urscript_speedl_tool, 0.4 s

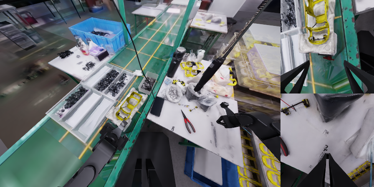R 510 545 99, -2 99 10, 99 1 14, 7. L -139 501 44, -1 88 48, 78 31 -54, 93. Base. Camera 599, -1 86 51, 100 1 0

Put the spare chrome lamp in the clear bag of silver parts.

speedl(in_tool([0.001, 0.002, -0.006, 0.00, 0.00, -0.01]), a=5) # right
rq_move(255) # right
speedl(in_tool([0.000, 0.000, 0.000, 0.00, 0.00, 0.00]), a=5) # left
rq_move(15) # left
set_base([0.000, 0.000, 0.000])
